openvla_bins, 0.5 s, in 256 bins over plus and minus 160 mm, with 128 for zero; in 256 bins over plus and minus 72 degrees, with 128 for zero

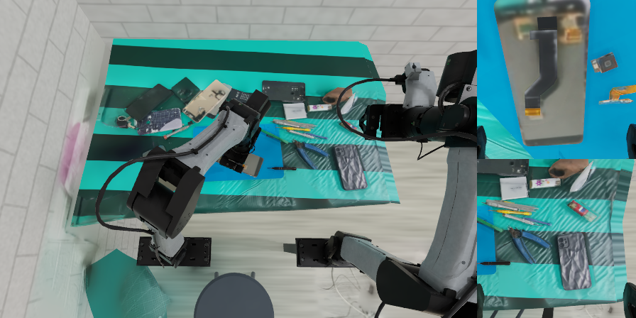R 317 -79 566, -2 -15 99, 100 0 2, 98. L 8 -19 801, 2 30 95, 41 -87 26, 98. Camera 824, 1 -30 -95

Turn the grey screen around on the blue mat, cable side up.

128 128 128 128 128 128 255 129 128 128 128 128 129 255
